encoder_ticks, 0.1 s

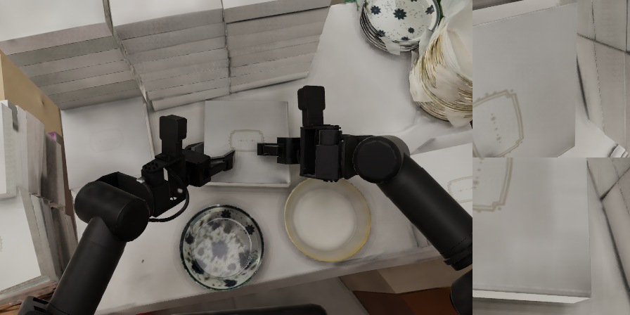R joints -41 -33 50 -81 -104 45 -38, 503 -96 56, 34 38 -86, 7 -92 -38, 72. L joints -22 22 -30 -90 53 48 2, 505 33 56, 50 -59 -63, -43 -80 41, 76. Camera 221 14 987, 28 -2 -96, -8 -100 0
1587,1669,2620,1127,869,2564,1619,72,1800,2300,1704,1029,2648,2589,2075,76

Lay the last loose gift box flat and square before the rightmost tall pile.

1568,1669,2624,1143,883,2588,1671,68,1800,2271,1699,1031,2652,2585,2094,72
